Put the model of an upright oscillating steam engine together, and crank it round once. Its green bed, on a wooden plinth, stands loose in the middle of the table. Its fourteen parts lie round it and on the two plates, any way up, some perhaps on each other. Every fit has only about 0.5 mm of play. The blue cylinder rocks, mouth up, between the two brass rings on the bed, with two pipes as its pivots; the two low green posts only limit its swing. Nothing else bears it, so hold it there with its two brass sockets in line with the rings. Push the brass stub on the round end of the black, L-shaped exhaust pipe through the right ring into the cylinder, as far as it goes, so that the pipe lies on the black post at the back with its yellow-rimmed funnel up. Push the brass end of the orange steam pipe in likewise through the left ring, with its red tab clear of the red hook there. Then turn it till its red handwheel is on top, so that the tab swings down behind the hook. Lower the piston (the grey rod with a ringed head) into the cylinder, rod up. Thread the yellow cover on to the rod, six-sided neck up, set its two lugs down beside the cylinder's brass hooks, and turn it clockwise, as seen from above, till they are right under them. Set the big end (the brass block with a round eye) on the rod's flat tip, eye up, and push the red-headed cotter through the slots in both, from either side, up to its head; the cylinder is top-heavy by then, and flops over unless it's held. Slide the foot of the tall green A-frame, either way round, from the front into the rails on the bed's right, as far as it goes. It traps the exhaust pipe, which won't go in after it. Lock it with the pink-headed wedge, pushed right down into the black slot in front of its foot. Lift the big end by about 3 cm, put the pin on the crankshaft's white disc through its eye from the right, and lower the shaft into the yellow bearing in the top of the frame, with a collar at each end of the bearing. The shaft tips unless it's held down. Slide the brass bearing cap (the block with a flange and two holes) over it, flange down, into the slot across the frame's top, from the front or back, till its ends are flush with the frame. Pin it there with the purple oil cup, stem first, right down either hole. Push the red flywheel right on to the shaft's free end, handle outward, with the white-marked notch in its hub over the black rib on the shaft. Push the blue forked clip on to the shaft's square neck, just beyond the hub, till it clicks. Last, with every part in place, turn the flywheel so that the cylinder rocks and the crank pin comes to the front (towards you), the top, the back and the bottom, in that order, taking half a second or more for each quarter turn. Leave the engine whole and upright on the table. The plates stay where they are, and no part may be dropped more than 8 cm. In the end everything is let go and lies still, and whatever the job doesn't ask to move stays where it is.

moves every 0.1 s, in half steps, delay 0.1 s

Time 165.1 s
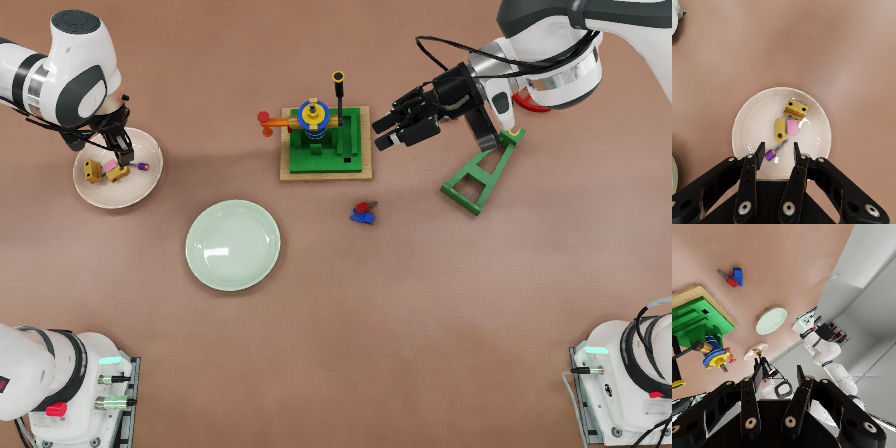C571 R513691353414541469502443418060e622595289 L379745373479597485439499579048e380599297

L499496496
L499496496
L499496496
L499496496
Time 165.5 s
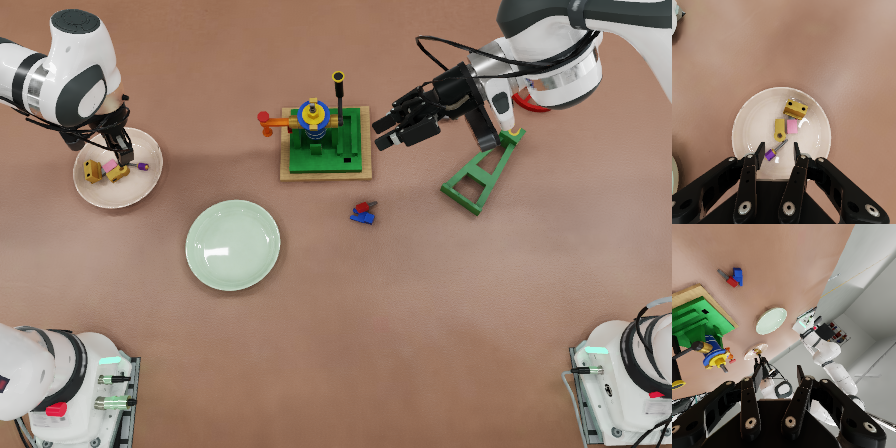C571 R513691353414541469502443418060e622595289 L379745374479597485440499580048e380599297

L499496496
L499496496
L505492497500510498493
L509488496499522496493
L519478495500540494494
L530468495502554491500
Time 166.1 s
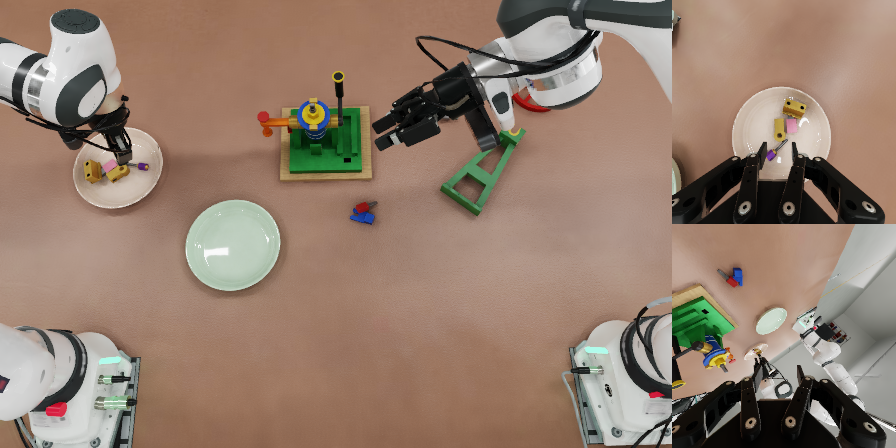C571 R513691353414541469502443418060e622595289 L379745374479597486446501584042e380599297

L537458491504568491500
L540452486504578491500
L537456484504584491500
L533462483504588493500
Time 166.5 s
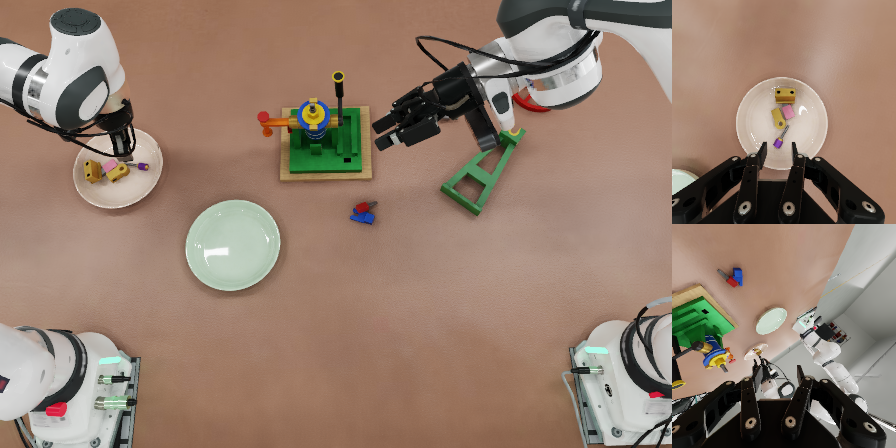C571 R513691353414541469502443418060e622595289 L385740375482598492477504597042e379597293

L523488486505580495500
L515512488505570497500
L503534489504546499500
L496548491503526503500
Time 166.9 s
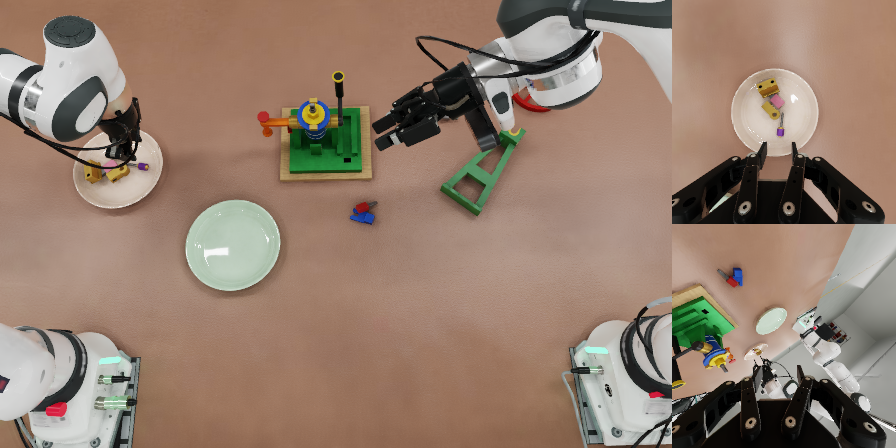C571 R513691353414541469502443418060e622595289 L390739374487599500515502599042e377595288

L492538494503514505500
L490530501501508506500
L491520504501506506500
L489512507501506506500
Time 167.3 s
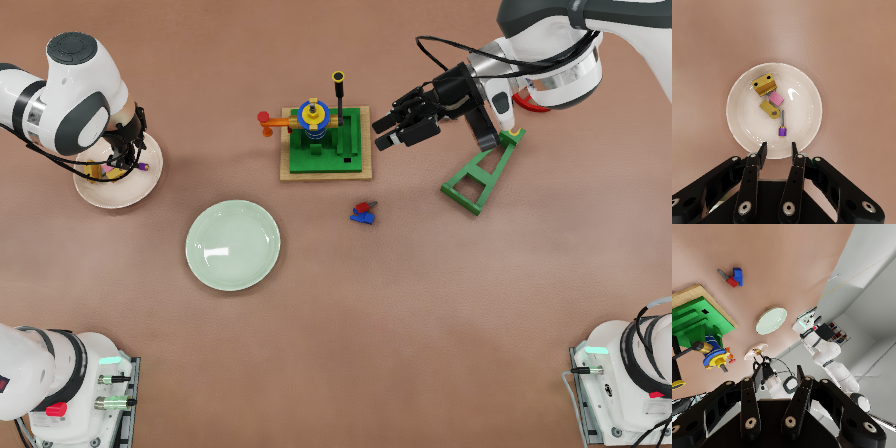C571 R513691353414541469502443418060e622595289 L390743372488599501521501598042e378595289

L489510507501506506500
L489508507501506506500
L491508506501504506500
L495508505
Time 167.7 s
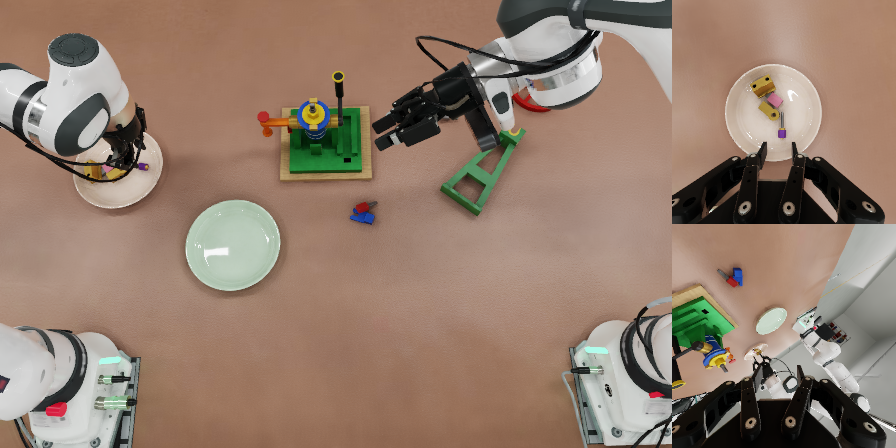C571 R513691353414541469502443418060e622595289 L390743372487599502523501597042e378596290

L499506504
L499502504
hold
L501498504
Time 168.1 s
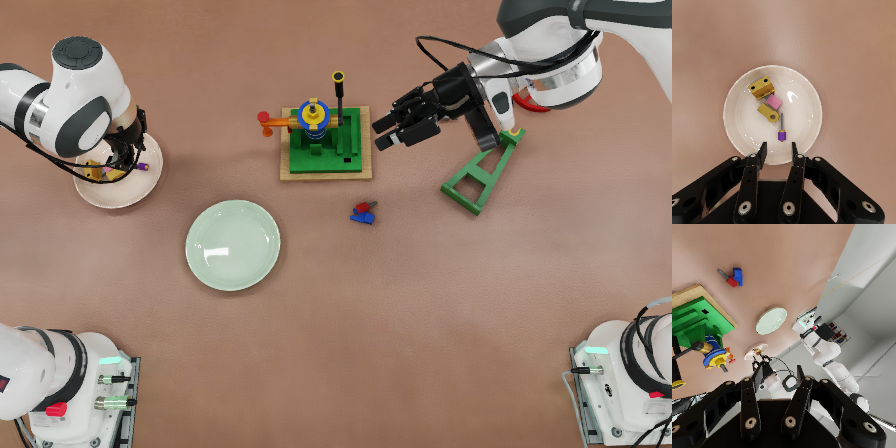C571 R513691353414541469502443418060e622595289 L389745372485599502524501597042e378596291

hold
hold
hold
hold
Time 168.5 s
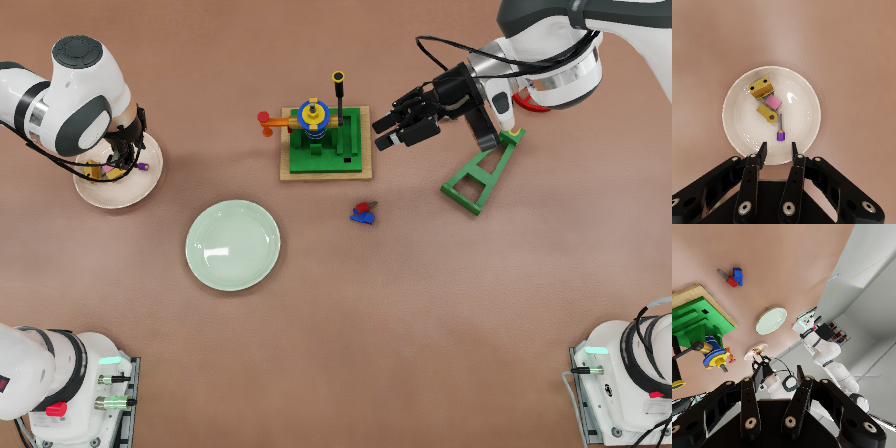C571 R513691353414541469502443418060e622595289 L389744373485599503523501597042e378596291

hold
L497516497501500496500
L493532498504500493500
L493546498504500493500
L492554494502500493500
L492552492
L495548495
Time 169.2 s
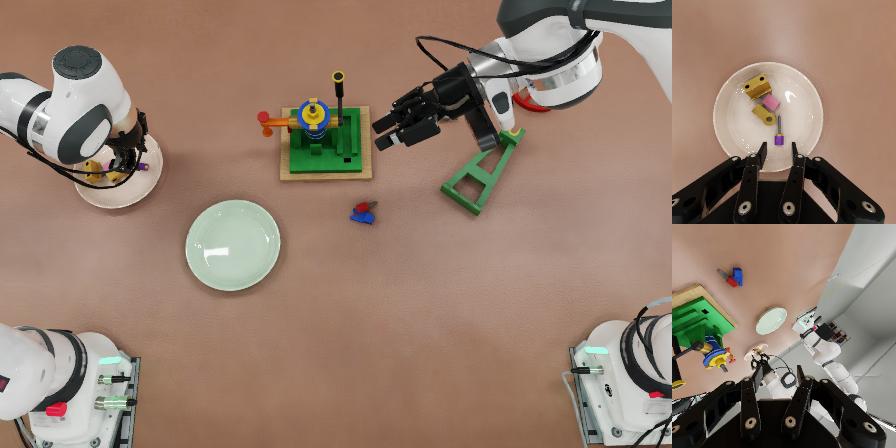C571 R513691353414541469502443418060e622595289 L388750374487599505523498597042e380598295

L495536497
L495526497
L496514499
L496506501
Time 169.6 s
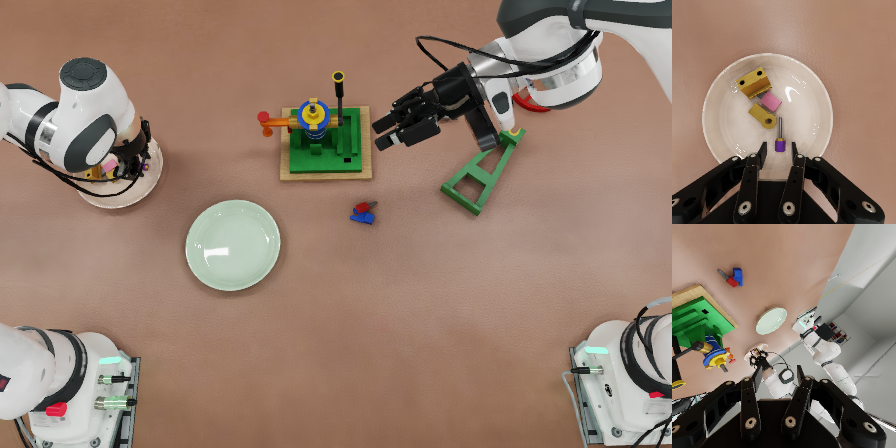C571 R513691353414541469502443418060e622595289 L388756373487599504523499597042e381600299

hold
hold
hold
hold
hold
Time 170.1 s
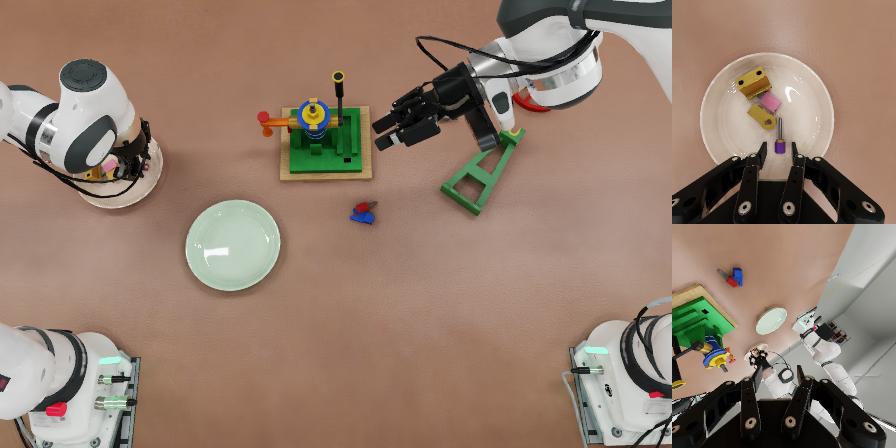C571 R513691353414541469502443418060e622595289 L387757373487599505523498597042e381600300

hold
L503500497500502498460
L507500496500500498460
L507500494500500498460
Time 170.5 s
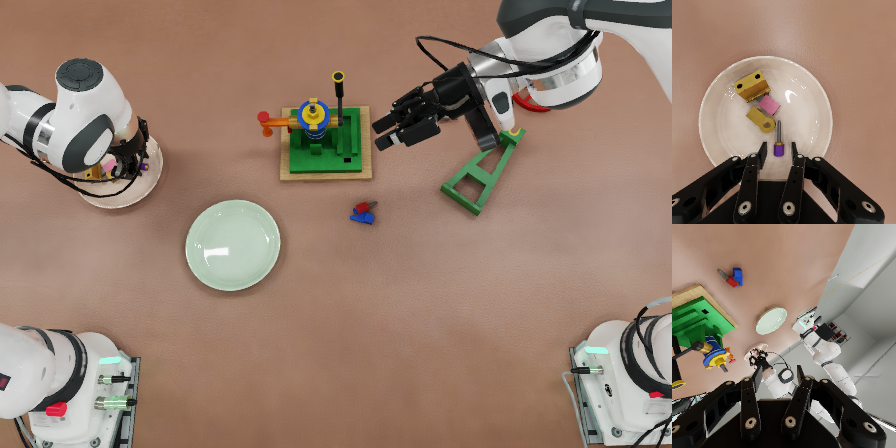C571 R513691353414541469502443418060e622595289 L386756374488599505523498597033e381600300

L507500494500500498475
L505500495500500500483
L503500495498500500483
L503500495498500500483
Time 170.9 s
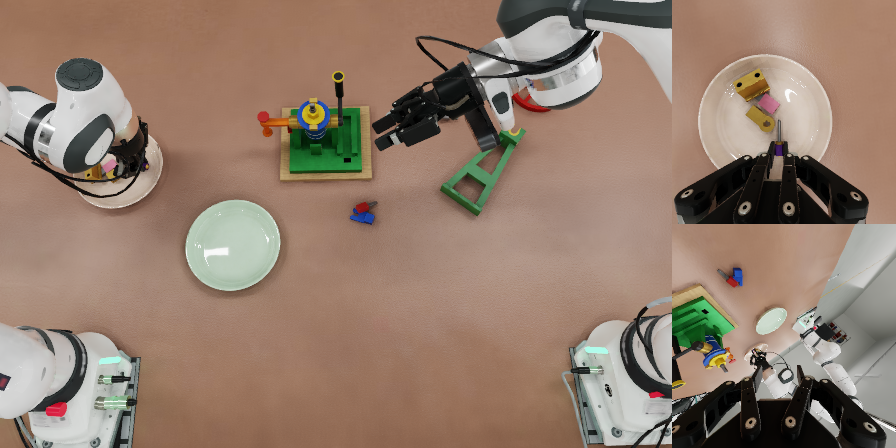C571 R513691353414541469502443418060e622595289 L387756374488599505523498597017e381600300

L503500495
L503500495
L503500495
L503500495
L503500495
L503500495
L503500495
L503500495
L503500495
L503500495
L503500495
L503500495
L503488495
L503476495
L503456495
L499436496
L496424499
L492420502
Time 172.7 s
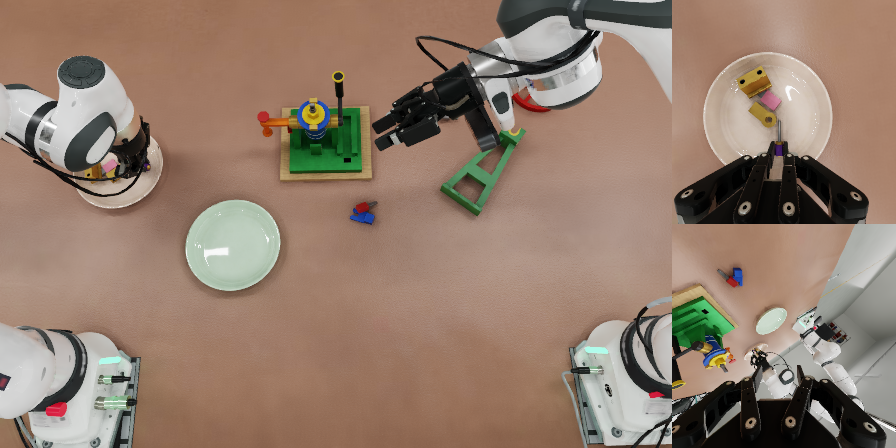C571 R513691353414541469502443418060e622595289 L388754373488599504524499597017e380599298

L492436502
L491454498
L491472496
L492480494
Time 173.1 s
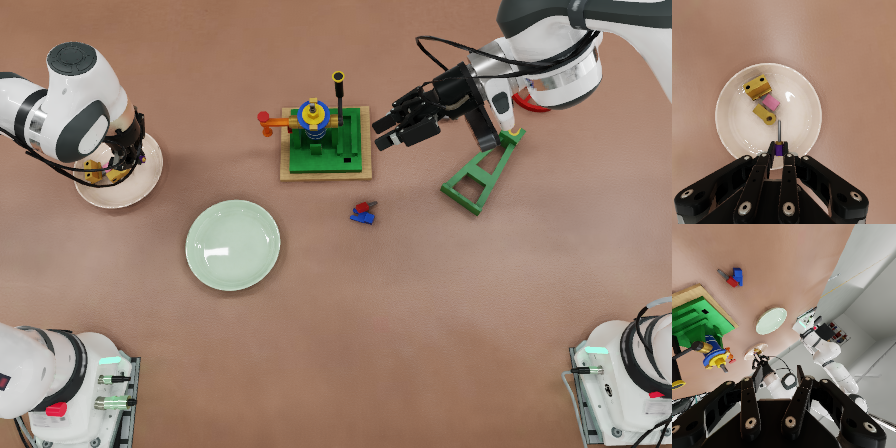C571 R513691353414541469502443418060e622595289 L388747374488599504524499597017e379597293

L493484496
L491482498
L493482498
L494484500
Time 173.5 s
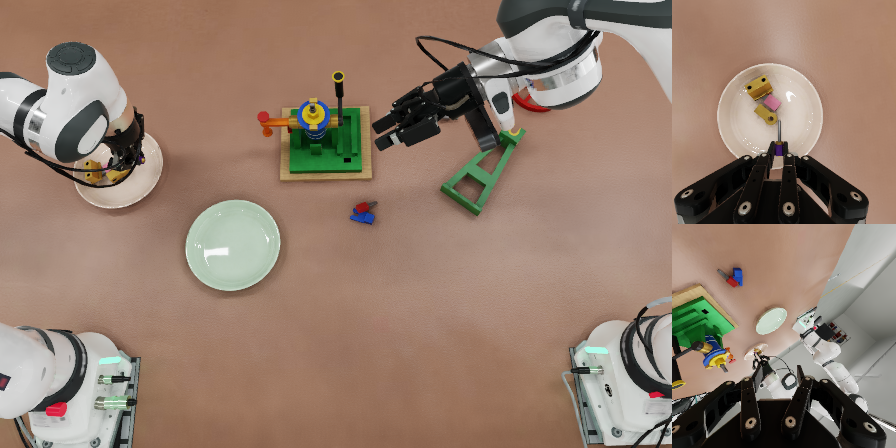C571 R513691353414541469502443418060e622595289 L388747373488599504524499597017e378597292

L494488500
L494494500
L494500500
L496504499
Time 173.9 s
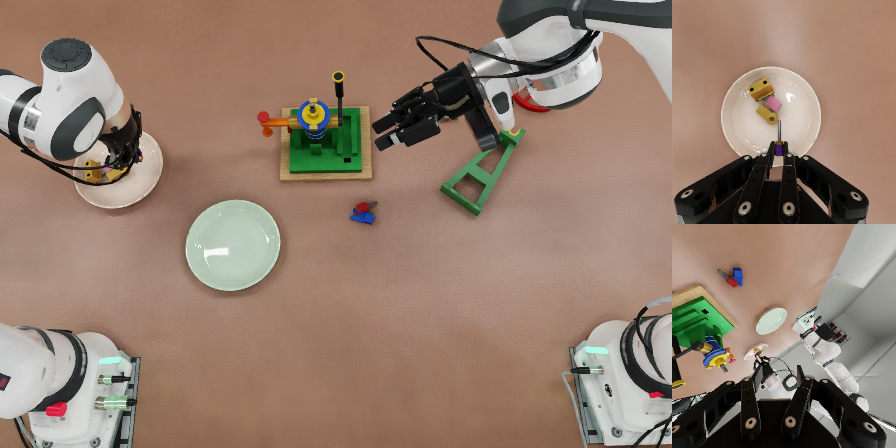C571 R513691353414541469502443418060e622595289 L388745373488599504523499597017e377596290

L498504500
L500504502
L501502504
L501502504
L501502504
L501502504
L501502504
L501502504
L520500505494506501490
L537496507487514505490
